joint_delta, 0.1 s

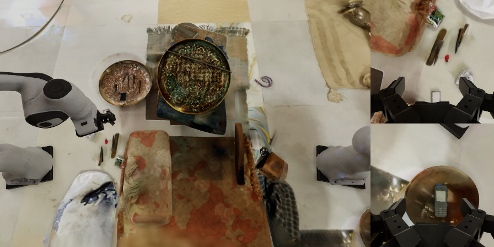R joints 85 -49 55 -173 49 127 102, -254 -820 155, -1 3 -100, 41 -91 -3, 85. L joints 13 -17 -4 -157 -2 140 48, 140 350 183, 0 0 -100, -34 94 0, 85. Camera -154 -23 1017, 34 1 -94, 0 -100 -1

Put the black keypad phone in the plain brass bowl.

R537454455492484450502501 L500500500500500500500501
